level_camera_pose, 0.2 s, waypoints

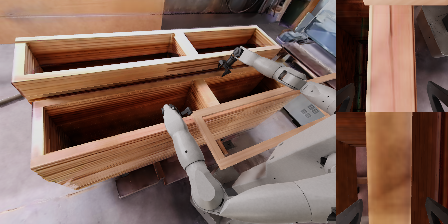R 620 885 1071, -32 94 -12, -38 -1 93, 76. L 235 884 530, 49 85 20, 37 0 -93, 89. Base. Camera 1775, 14 82 56, 99 -17 0
R655721518468594488462499593076 L559721383549585520537500407089 B500500500

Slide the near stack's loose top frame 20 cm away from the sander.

R655722516468594486462501592035 L559722382549585519537500407046
